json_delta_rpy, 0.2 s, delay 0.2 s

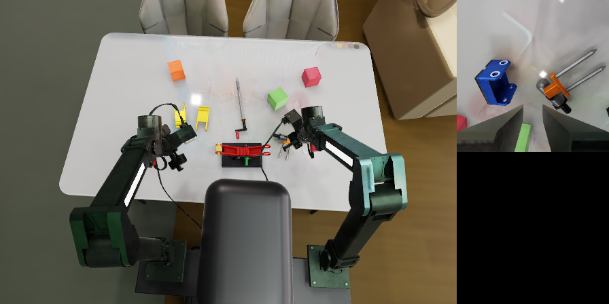R 430 -196 80, 39 3 -92, -53 83 -20, 22. L 348 245 151, 37 -19 -91, 82 53 23, 65. Camera 46 49 949, 34 2 -94, 3 -100 -1

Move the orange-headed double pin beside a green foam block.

{"right": {"position": {"x": -6.2, "y": 9.1, "z": -4.2}, "rotation": {"roll": 4.7, "pitch": -2.0, "yaw": -13.9}, "grip": 0.22}}
